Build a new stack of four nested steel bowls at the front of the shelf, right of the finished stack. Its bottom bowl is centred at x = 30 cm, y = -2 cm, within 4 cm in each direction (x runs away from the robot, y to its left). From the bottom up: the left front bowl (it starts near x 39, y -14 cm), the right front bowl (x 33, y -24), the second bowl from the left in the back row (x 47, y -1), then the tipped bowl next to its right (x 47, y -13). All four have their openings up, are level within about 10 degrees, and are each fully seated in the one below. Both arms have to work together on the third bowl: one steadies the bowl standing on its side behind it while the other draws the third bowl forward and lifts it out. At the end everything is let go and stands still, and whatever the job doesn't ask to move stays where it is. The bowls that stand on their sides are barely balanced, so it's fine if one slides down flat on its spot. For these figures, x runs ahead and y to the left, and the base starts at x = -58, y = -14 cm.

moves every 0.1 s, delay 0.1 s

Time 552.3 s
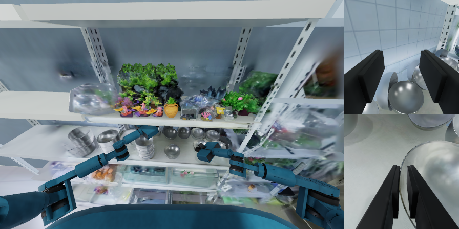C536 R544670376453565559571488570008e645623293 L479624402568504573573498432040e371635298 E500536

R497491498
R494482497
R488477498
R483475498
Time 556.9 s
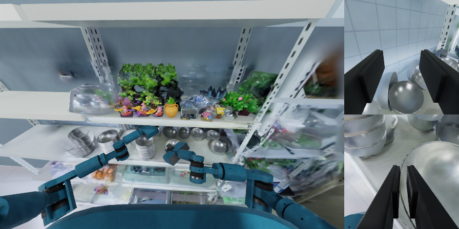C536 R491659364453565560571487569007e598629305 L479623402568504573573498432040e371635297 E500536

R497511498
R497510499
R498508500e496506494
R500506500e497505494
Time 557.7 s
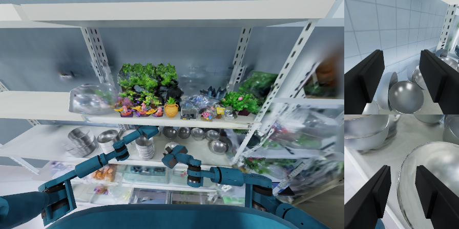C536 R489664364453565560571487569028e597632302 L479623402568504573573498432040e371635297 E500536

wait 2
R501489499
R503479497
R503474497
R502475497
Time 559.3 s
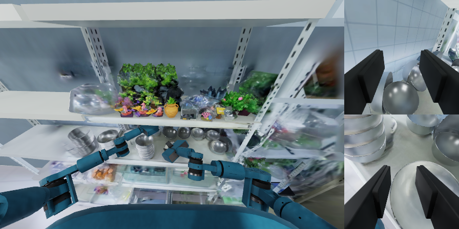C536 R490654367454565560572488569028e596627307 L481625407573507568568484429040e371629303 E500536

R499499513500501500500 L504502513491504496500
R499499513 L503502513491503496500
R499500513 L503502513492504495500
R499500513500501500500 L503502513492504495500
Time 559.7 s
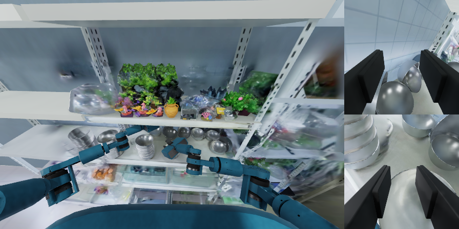C536 R489654373454565561572488568028e595626308 L482627413578511562562469428040e372621310 E500536

R499500513 L502504513491503496500
R499500513500501500500 L503502512491503495500
R499500512 L503502510493503496500
R499500511500502500500e493500499 L503502509493502496500
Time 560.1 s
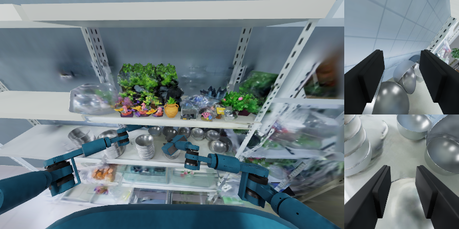C536 R489655378455565561573488567028e593624310 L484629417582513556556456430040e374615316 E500536

R499501513e492501499 L503503509491502496500
R498502511 L503503508491502497500
R499501512500501500500 L502503508491501496500
R499502513500502500500 L502503508491501496500e512497505
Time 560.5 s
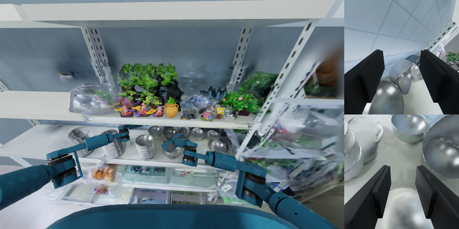C536 R489655383456565562575488565028e591623310 L485630421584515552550442436040e377610320 E500536

R498502512 L503503507491501496500e513499504
R499503512500501501500 L502504506491500496500
R499503513500502501500 L503504505490500496500
R499503513 L502504505490500496500
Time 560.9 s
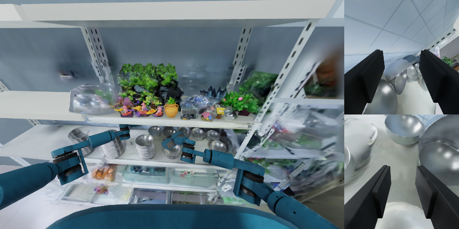C536 R488656388457564563576488564028e589622311 L486632423585517550546432443040e381608322 E500536

R499503513500502500500 L502504504489499496500
R499503513 L502505504489499497500e510499502
R498503513500502500500 L502504503490500497500e511501501
R499502508 L501501503494499498500
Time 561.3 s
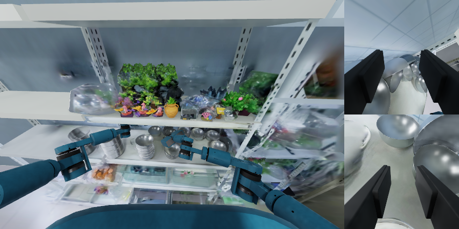C536 R488658394458564564578488562028e586621311 L487634425586520547543421456040e384606324 E500536

R499502506 L501502501494499498500
R500503509500501500500 L502502501492499497500
R499502510500502501500 L501503502492499498500
R499502508 L501503502493499498500e509503500
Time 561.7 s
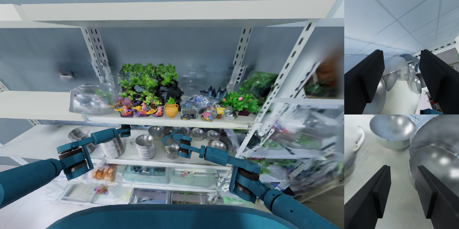C536 R487659398459564565579489560028e584620312 L487636425586523546540414467040e387605325 E500536

R500502507 L501502502494499498500e509507498
R500502507500501500500 L501501502494499497500
R499502507 L501502501495500498500
R499501506500501500500 L500502501496499499500
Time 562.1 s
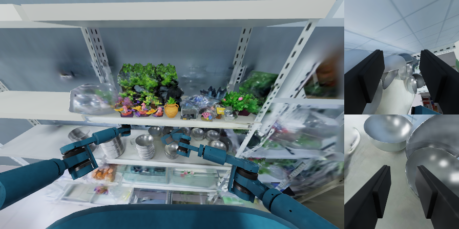C536 R487660401460564566580489559028e582619312 L488637426586524545538411475040e389606325 E500536

R500501505 L501501501496499499500
R500501504 L501501500496500499500e507503499
R500501504499501500500 L500501501497500499500e507504498
R499501504 L501500501497499498500
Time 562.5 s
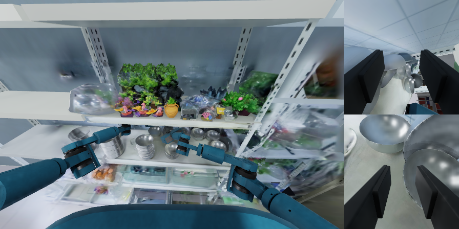C536 R487661403460564566580490559028e581618312 L488637426586525544536409480040e391605325 E500536

R499500503 L501500501497499499500
R500500503 L501501500497500499500
R500500503 L500501501
R500500503500501500500 L500500501498500500500
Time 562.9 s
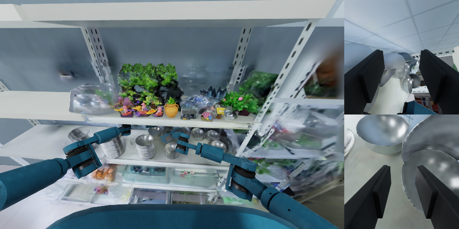C536 R487661405461564566581490558028e579617313 L488639426587526543535407485040e392605325 E500536

R500501502 L500500500498500500500
R500500502 L500500500498500499500
R500500502 L500501501
R500501502 L501500501498499500500
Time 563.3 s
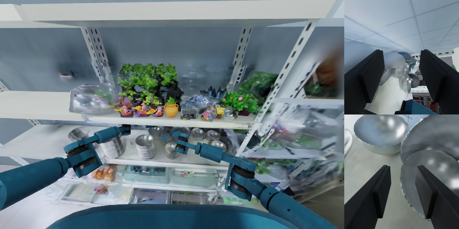C536 R487662405461564566581490558028e579617313 L488639426587526542534407487040e393605326 E500536

R500501502 L501500500
R500500503 L500500500498500499500e504502499
R500500503500501500500 L500500501e505502499
R500500502 L500500501498500499500
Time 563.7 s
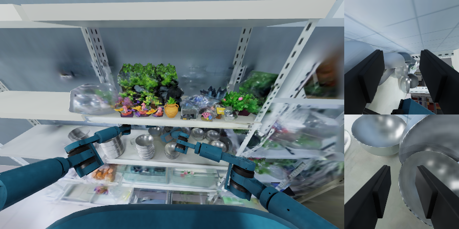C536 R487662406461564566581490557028e578617313 L488639427587527542533406490040e394605326 E500536

R500500502
R500500502 L500500501498499500500
hold
hold
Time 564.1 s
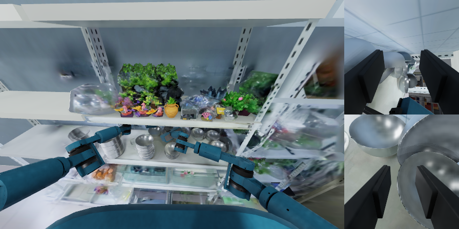C536 R486662407462564566582490557028e577616313 L488640427587527542533406494040e395604326 E500536

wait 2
L500501500
hold
L500502500
L500502500
L500502500
L500502500
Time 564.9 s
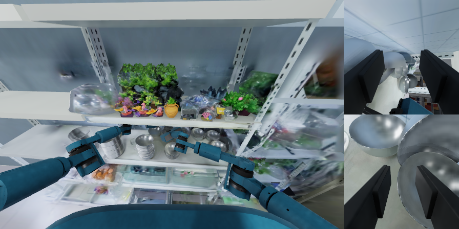C536 R486662407462564566582490557028e577616313 L488640427587527542533406494040e395604326 E500536

L500503500
L500503500
L500502500
L500502500
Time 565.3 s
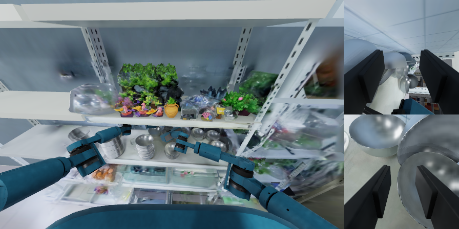C536 R486662407462564566582490557028e577616313 L488641427587527542533406494040e396604326 E500536

L500503500
L501503500
L501502500
L500502500
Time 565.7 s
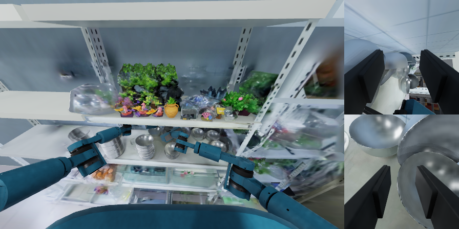C536 R486662407462564566582490557028e577616313 L488642427587527542533406494040e397605326 E500536

L500502500
L500502500
L500503500
L501503499
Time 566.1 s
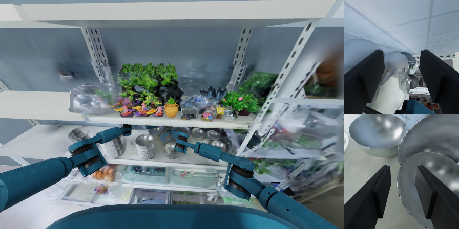C536 R486662407462564566582490557028e577616313 L488643427587527542532406494040e398605326 E500536

L500500500
L500500500
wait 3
R498504501501500500500
R497508502502500500500 L500501500
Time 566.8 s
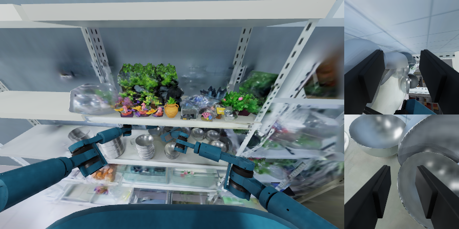C536 R486662408462564567582490557028e577616313 L488643427587527542532406494039e398605326 E500536

R497508502502501500500
R498509502502501500500
R498510503
R498510503
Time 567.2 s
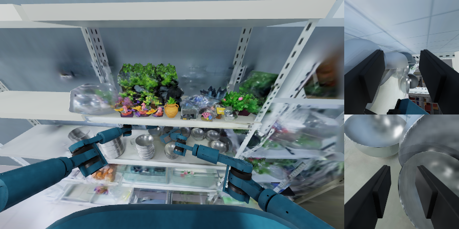C536 R485666409462562569582488556028e574618311 L489643427587527542532405494039e398605326 E500536

R498509503
R499509503
R499505502500500500472
R500501500500500500473e502497503
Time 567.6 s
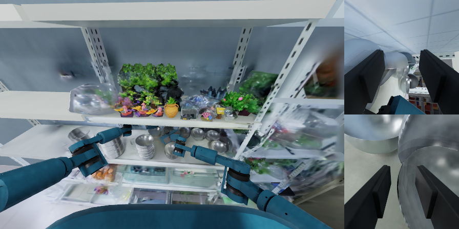C536 R485670410462562569582488556016e572618310 L489643427587527542532405494039e398605326 E500536

R500499500500500500485e503497503
R501499501500500500493
R500499500500500500493
R500500500500500500493
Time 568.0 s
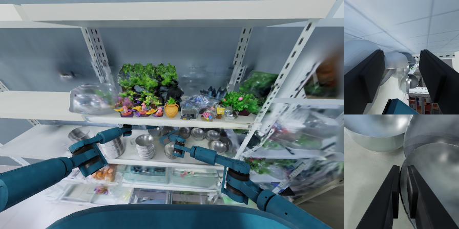C536 R483670409462562568582488556008e572618310 L489643427587527542532405494039e398605326 E500536

R501498496
R501496491
R501494491
R501493493501499501493
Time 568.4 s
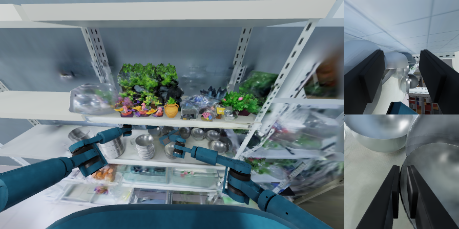C536 R483668407461562568582488557008e574618310 L489643427587527542532405494039e398605326 E500536

R501493495
R501494496
R500492497501500501493
R500493497
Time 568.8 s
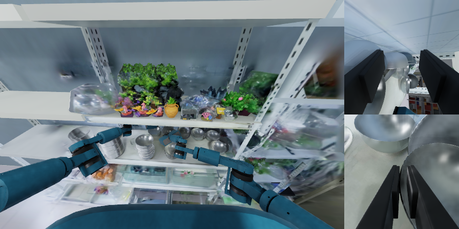C536 R483665405460560569581488557008e577619310 L489643427587527542532405494039e398605326 E500536

R501495497501500501493
R500494498
R500495498e505496504
R500496499
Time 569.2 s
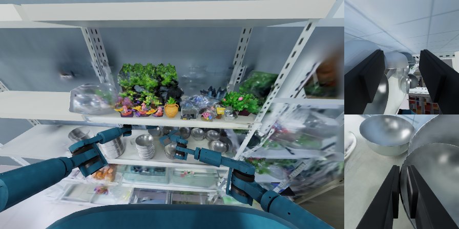C536 R483663404460559570581489557008e578620310 L489643427587527542532405494039e398605326 E500536

R501496500501500500493
R500496499
R500497498501500501493
R500496499
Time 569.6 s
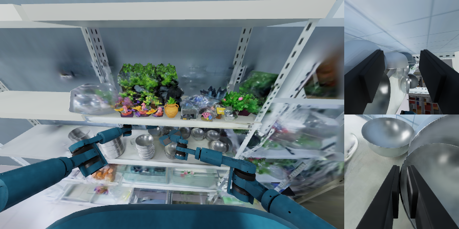C536 R484662403459558570582488557008e579619311 L489643427587527542532405494039e398605326 E500536

R500497499
R500497499
R500497499
R500497499501500500493
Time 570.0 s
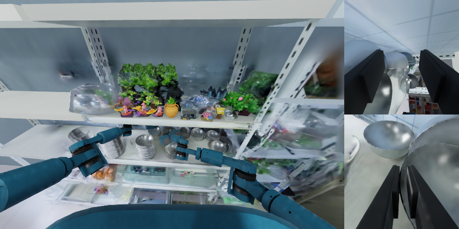C536 R484661403459558571582489557008e580620311 L489643427587527542532405494039e398605326 E500536

R500497499
R500498499
R500498500
R500498500500499501493
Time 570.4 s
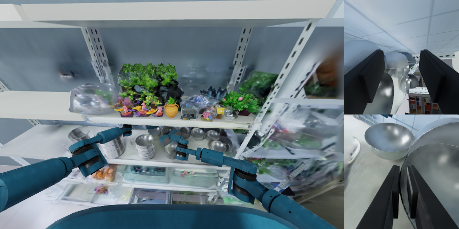C536 R484660402459557571582488557008e581620311 L489643427587527542532405494039e398605326 E500536

R501497499
R501497499
R500497499501500500493
hold
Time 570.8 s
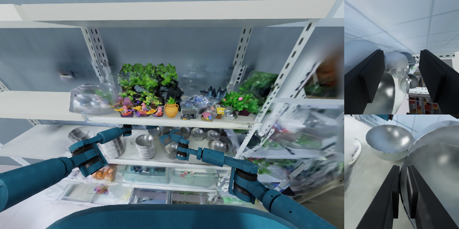C536 R484658402458557571581488557008e582620311 L489643427587527542532405494039e398605326 E500536

hold
hold
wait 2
R500496495
R500492491
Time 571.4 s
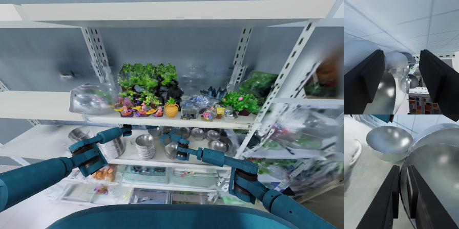C536 R484657401458556571581488557008e582620311 L489643427587527542532405494039e398605326 E500536

R501491490
R501491491
R501491491
R501491489
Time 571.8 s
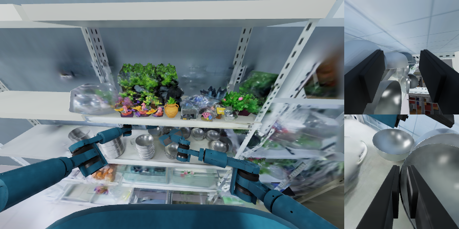C536 R484654398458556571581488557008e584621311 L489643427587527542532405494039e398605326 E500536

R501491489
R500491491
R500493490 L500498500
R501494488 L500495500
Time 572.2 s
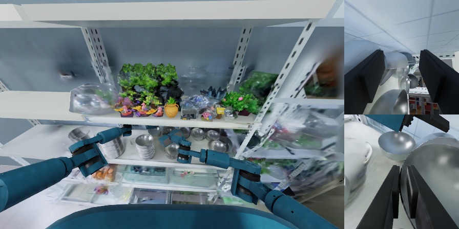C536 R484651393458556571581488557008e585621311 L489643427587527542532406493039e398605326 E500536

R501494487499499500493 L500494500
R501495489 L500495500
R502496489499499499493 L499495500
R501497487499498499493 L499496499501500500500
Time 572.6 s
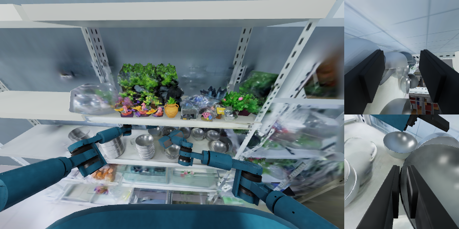C536 R485648388458557570581488558008e587622311 L489642427587527542533406494039e397605326 E500536

R501497486498498500493 L500497499
R502498488 L500497500501500500500
R501499489499499499493e501505495 L500497500503501501500
R501500487 L499497499503501501500
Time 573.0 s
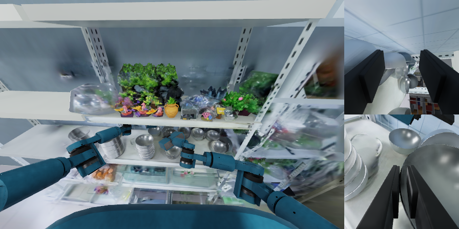C536 R486648382457559568579489560008e589623310 L489641427587527542534406491039e395605326 E500536

R501499486499498500493 L499496499503500501500
R501500487 L499497499503500501500
R502501488499499499493 L499497499504501501500
R501501486 L499497499505501501500
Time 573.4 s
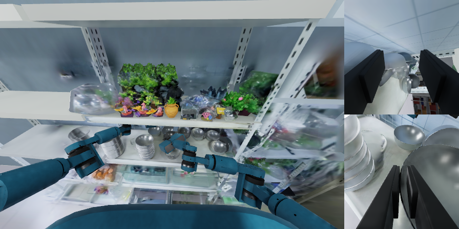C536 R486648377456560566578489562008e590625309 L488639427587526543535407486039e393606325 E500536

R501500486499499500493 L499496498505500501500
R501501488498498500493 L499497498504500502500
R502501488 L499498498505501502500
R502501487499499499493 L499497498507501502500
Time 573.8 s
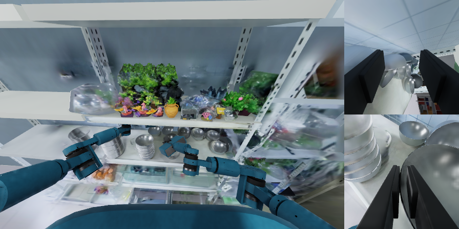C536 R487648371455562564577490563008e591626308 L488638426586525544537409479039e392608324 E500536

R501502487 L498497499507501502500
R501505488499499500493 L498497498507501502500
R501508488 L498496498508501502500
R501505494 L499498498504501501500
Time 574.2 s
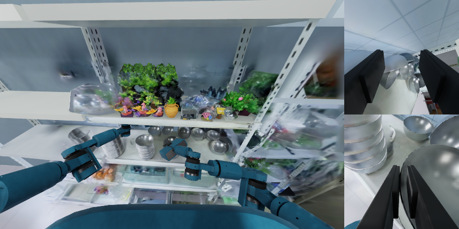C536 R488650365454563563576491564007e592628306 L487637425586522546540414467039e390610323 E500536

R500507497 L499498498504500501500
R500510496 L499496498508501502500
R500512496 L498497498508501503500
R500511498 L498496498508501503500
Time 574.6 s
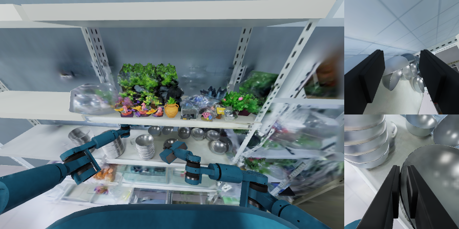C536 R488653364454563563576491565007e592630304 L486636425586521547542418460039e389612321 E500536

R500508499 L498496497509501502500
R500506499 L498496498508501502500
R500503500499500500521 L499499499504501501500
R500500500499500500521
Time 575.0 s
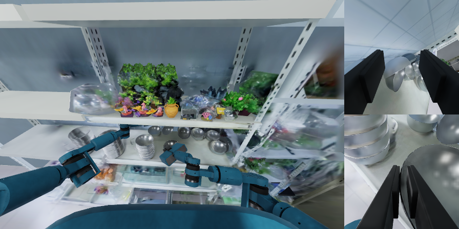C536 R487657363454563563576491565011e593632303 L486635424586518548544425450039e387615320 E500536

R500499500500500500513
hold
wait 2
R501496499 L500497500502500501500
R501492499 L500495500505500502500
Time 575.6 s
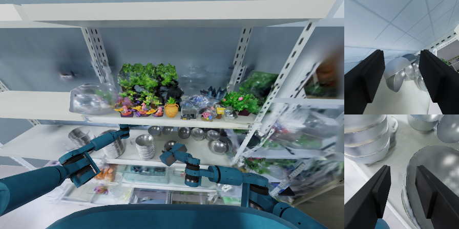C536 R488657363454564562576491565028e593632303 L485635424586518548544426449039e387615319 E500536

R501491499 L499496500505501502500
R501491499 L500496500504501501500
R500492499 L500496500504500501500
R500493499 L500497500504500501500
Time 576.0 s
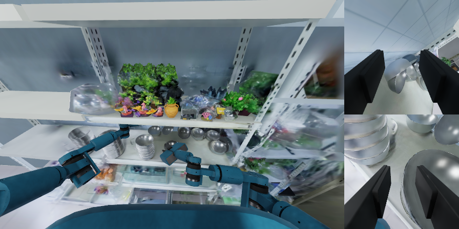C536 R488654363455564562576491564028e593631304 L486633424586517548545431444039e387615319 E500536

R500495500 L500498500503501501500
R501495500 L500497500503501501500
R501495499 L501497500
R500495499 L500498500502500501500
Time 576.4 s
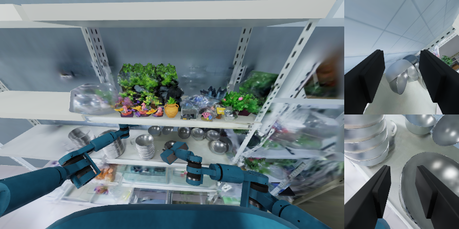C536 R489652363455564562576491564028e593630304 L485632424586516549546434440039e387616319 E500536

R500495500 L500497500503500501500
R500496500e502495505 L500497500
R500497500e502495505 L500498500502500500500
R501497500
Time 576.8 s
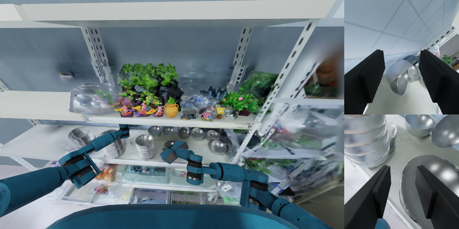C536 R489650362455564562576491564028e593629305 L485631424586515549546437438039e387616318 E500536

R501496499 L500499499501500501500
R500497500 L500498500502501501500
R500497500 L501498500
R501497500 L499498501501500500500
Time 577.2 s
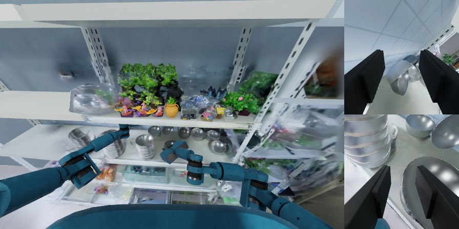C536 R489649362455564562576491565028e593628306 L485631424586515549547439436039e387616318 E500536

R500497500 L500498500502500501500
R500497499 L500498499
R500497499 L500498499502500501500
R500497500 L501498500503501501500
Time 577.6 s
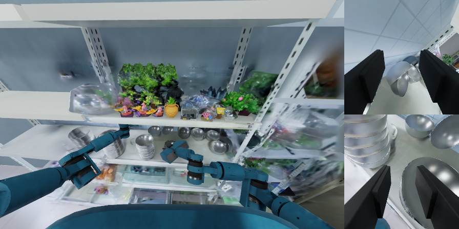C536 R489648362455564562576491564028e593628306 L486630424586514549547440435039e388617318 E500536

R500497500
R500497500 L500498500
L500498499502500501500
L500499500
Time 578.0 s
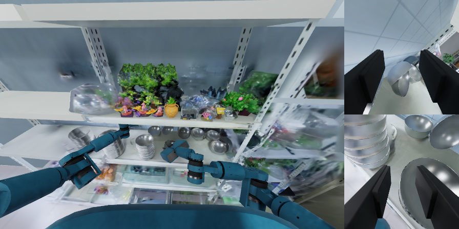C536 R489647362455564562576491564028e593627307 L486630424586514549547442434039e388617318 E500536

hold
hold
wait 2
R504500504501500499500 L498498495504498502500
R508500509 L497496490507497504500
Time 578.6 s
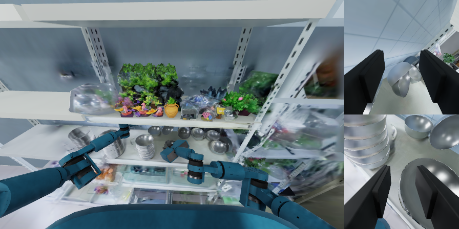C536 R489647362455564562576491564028e593627307 L486629423586513550548444433039e387617318 E500536

R510500511501501499500 L497496487508497504500
R508500509 L497498490506497503500
R508499508501501499500 L497499489506498503500
R509499510 L497497489508497505500
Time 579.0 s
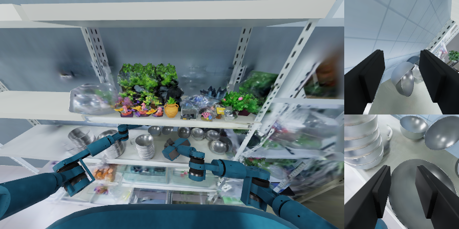C536 R493647366456563564576489564028e595626308 L484628419582512556555455429039e381622313 E500536

R509500511501501498500 L497497488508496505500
R508500509 L497498490506497503500
R507500508 L497499490506498503500
R509500510501501499500 L497497489508497505500
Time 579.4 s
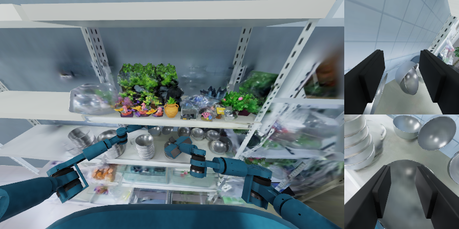C536 R496647370458564565577487563028e597625309 L483627415579511561560465428039e376624310 E500536

R510500511e504502498 L497497488508496505500
R508499508501501499500e502503497 L497498490506497504500
R508500508501501499500 L497498489506498504500
R508500510501501499500 L496497488507498504500
